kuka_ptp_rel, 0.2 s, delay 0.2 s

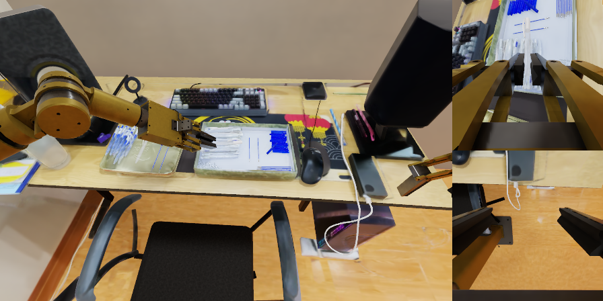R joints -48 41 86 -100 58 134 29, 433 -451 141, 1 3 -100, 1 -100 -3, 91. L joints 30 82 -34 -62 -50 57 33, 615 34 76, 35 -57 -74, -93 -12 -35, 9. Camera 201 -53 558, 62 6 -78, 7 -100 -3

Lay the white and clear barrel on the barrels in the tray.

L: PTP_REL {A1 -1.86, A2 -1.81, A3 2.77, A4 1.73, A5 -5.77, A6 -3.35, A7 6.08}
L: GRIP(4.4)
